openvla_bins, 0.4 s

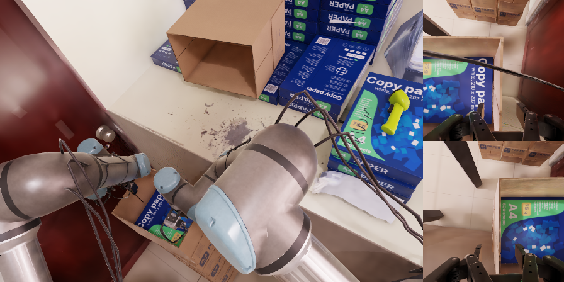R -60 285 1066, 22 57 79, -86 -26 43, 58. L -340 201 1204, 21 57 79, -87 -26 42, 57. Camera 846, -22 -56 -80

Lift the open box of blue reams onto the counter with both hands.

129 130 132 128 128 128 167 129 130 131 128 128 128 165
